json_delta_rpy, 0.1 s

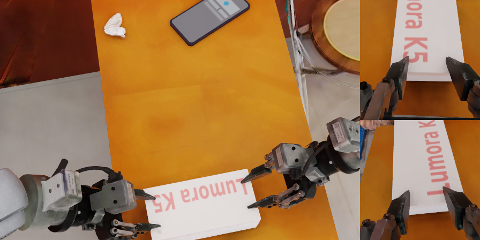R 326 -102 74, -3 70 -71, 100 4 0, 44. L 321 69 74, 3 -70 -71, -100 -4 0, 47. Camera 105 58 925, 40 -7 -91, -16 -99 0

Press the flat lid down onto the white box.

{"right": {"position": {"x": 0.3, "y": 0.5, "z": -1.7}}, "left": {"position": {"x": -0.1, "y": 0.0, "z": -1.6}, "grip": 0.54}}
